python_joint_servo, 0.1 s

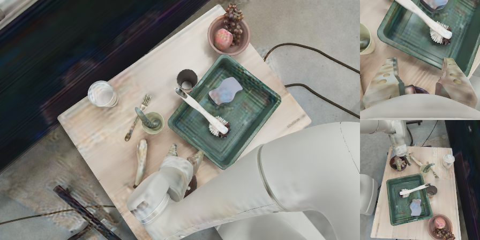R joints 31 31 37 108 -41 76 -220, 498 45 164, 16 -48 -86, -78 -59 19, 70. Camera 535 35 888, 8 -5 -100, -63 -78 -1
arm.servo_j([0.546, 0.546, 0.638, 1.880, -0.712, 1.326, -3.833])
arm.gripper.move(0.070)

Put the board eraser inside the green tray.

arm.servo_j([0.747, 0.558, 0.704, 2.000, -0.761, 1.340, -3.679])
arm.gripper.move(0.069)
